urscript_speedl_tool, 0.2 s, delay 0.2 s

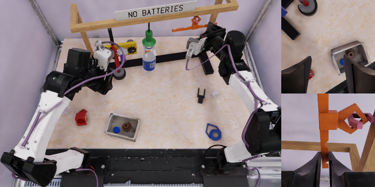R 259 614 654, -40 9 91, -1 -100 9, 12. L -167 681 434, 39 71 58, 83 0 -56, 55. Camera 960, -3 87 49, 100 4 0

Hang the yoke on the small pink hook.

speedl(in_tool([0.000, 0.000, 0.000, 0.00, 0.00, 0.00]), a=5) # right
rq_move(155) # right
speedl(in_tool([0.000, 0.000, 0.000, 0.00, 0.00, 0.00]), a=5) # left
rq_move(96) # left
